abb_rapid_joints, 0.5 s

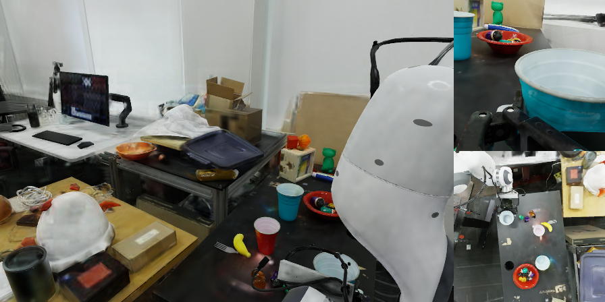R joints 41 76 1 -92 -62 91 -18, 441 86 88, 24 -96 -14, -96 -25 11, 87. Camera 240 606 588, 71 -61 -35, -65 -76 1
MoveAbsJ [40.7,75.6,1.0,-91.6,-62.3,90.6,-17.7], vmax, fine, tool0;
g_MoveTo 87.0;

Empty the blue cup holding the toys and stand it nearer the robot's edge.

MoveAbsJ [40.8,77.0,0.3,-91.2,-61.9,94.8,-11.1], vmax, fine, tool0;
